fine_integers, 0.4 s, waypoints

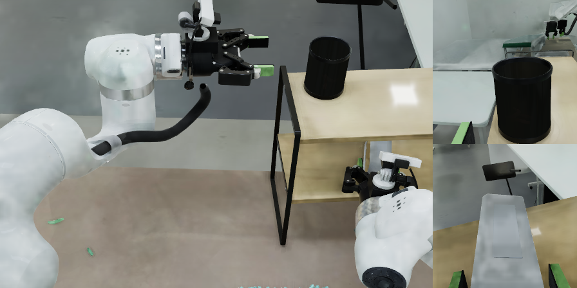R 610 -313 204, 95 -18 -24, -18 -98 0, 69. L 683 -77 428, 9 -100 -2, -100 -9 1, 87. Camera -196 -6 1075, 70 3 -71, 4 -100 0
61009,-31306,20423,23776,-2202,18597,6931,68335,-7730,42825,12995,-11755,12625,8680

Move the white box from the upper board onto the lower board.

57340,-30610,21115,23682,-2400,18531,6836,68335,-7731,42834,13080,-11633,12522,8680
